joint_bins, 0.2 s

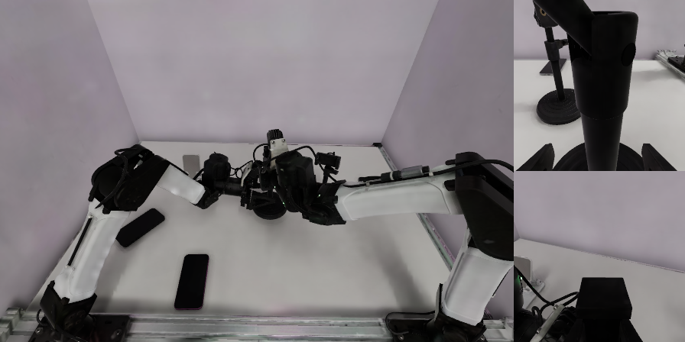R joints 59 103 65 25 43 6, 355 -25 240, 95 27 -17, 28 -96 4, 25. L joints -35 135 77 48 57 8, 364 -35 108, -7 -99 -11, -100 7 1, 69. Camera -175 8 661, 75 0 -66, 1 -100 1

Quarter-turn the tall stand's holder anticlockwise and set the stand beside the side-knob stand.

128 128 128 129 128 128 34 128 128 128 128 128 128 190
